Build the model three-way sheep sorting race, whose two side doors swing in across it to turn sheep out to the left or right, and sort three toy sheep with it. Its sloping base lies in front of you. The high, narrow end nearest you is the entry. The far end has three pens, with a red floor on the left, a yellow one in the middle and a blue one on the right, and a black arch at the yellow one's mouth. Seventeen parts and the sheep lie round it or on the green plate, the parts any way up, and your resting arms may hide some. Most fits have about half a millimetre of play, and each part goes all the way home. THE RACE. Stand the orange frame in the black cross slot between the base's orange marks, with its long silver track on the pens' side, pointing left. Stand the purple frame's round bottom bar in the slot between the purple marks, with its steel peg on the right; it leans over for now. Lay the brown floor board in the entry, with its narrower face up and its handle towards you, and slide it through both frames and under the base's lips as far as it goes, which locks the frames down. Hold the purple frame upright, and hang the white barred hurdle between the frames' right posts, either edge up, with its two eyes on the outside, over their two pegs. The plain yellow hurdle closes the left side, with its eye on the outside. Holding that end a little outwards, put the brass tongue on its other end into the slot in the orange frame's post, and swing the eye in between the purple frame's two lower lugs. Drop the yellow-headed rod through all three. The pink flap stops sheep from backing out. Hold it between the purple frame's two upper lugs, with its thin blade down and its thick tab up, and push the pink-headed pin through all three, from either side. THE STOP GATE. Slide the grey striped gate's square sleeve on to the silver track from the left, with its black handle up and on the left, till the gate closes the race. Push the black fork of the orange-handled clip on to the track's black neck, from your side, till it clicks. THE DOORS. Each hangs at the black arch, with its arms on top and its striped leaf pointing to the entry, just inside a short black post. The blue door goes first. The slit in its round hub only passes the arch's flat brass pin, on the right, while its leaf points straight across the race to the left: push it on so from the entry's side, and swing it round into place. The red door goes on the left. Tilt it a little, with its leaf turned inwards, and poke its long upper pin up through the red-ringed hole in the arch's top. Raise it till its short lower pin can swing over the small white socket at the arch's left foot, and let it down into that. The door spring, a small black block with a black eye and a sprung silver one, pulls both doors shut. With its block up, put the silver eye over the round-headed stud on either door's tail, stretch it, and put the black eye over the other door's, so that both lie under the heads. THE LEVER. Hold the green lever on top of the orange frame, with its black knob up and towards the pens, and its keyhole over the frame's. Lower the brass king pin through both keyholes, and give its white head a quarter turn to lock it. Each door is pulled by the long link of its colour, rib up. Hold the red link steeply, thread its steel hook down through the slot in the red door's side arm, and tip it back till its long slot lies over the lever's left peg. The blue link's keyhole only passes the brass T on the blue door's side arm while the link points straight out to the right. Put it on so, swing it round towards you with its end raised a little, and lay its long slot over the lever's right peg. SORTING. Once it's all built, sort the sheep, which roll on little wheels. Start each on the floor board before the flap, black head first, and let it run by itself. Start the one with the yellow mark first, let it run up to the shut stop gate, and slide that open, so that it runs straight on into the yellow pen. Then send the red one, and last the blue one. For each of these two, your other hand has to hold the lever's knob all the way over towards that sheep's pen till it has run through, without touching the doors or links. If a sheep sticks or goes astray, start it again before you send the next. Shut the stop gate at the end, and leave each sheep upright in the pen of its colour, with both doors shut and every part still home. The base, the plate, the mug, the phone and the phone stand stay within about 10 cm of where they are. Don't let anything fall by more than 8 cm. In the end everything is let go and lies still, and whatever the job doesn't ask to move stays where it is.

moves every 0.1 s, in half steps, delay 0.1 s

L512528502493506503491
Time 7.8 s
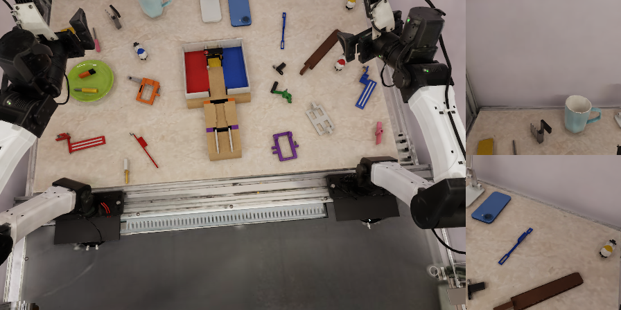C574 R576665381467544583589486543095 L407642373492516598600495509095

L522558504487512506491
L531584508478518508494
L529574507482516507500
L531574506480516507500
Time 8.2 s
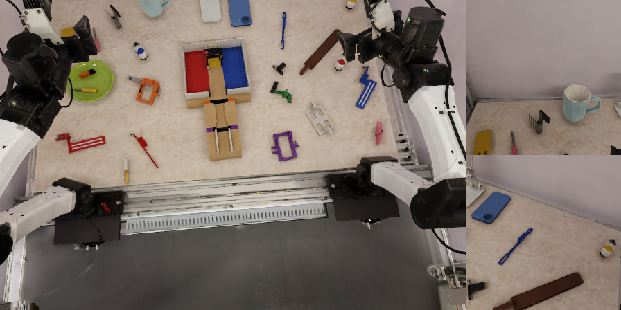C574 R576665381467544583589486543095 L408649373495522598600497506086

L531578500480516507500
L533590498478518508500
L534602494476520510500
L534604490474522509500
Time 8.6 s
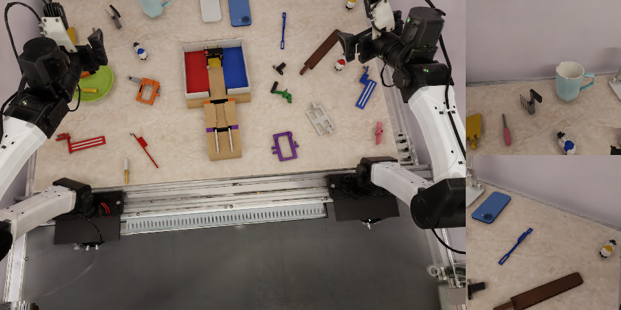C574 R576665381467544583589486543095 L411660373500531595600499500086

L533600488476522508500
L533596484476522508500
L532598480476522508500
L531596477477522506500
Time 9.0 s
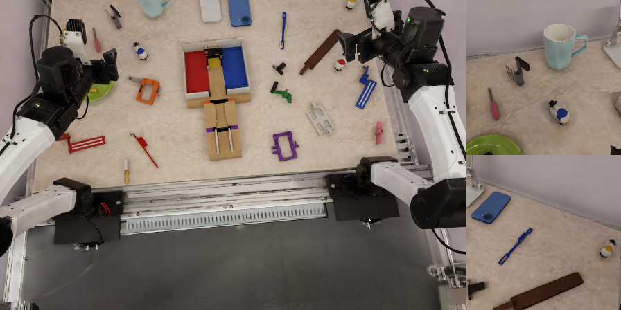C574 R576665381467544583589486543095 L414676371506543590600502493086

L529596473477522506500
L528594469477520506500
L527592466477520506500
L525590464477520504500
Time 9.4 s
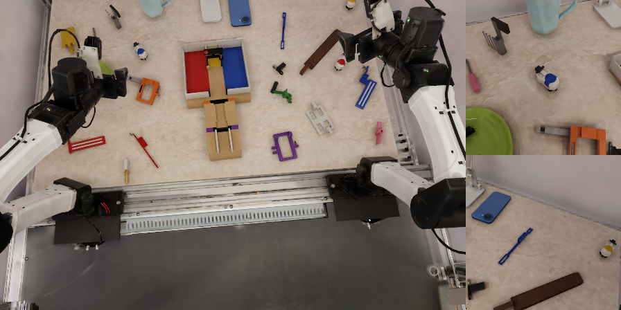C574 R576665381467544583589486543095 L418692366512556582599503483086

L519590461477520504500
L517584461477518504500
L516560470483514503500
L515548474487514502500
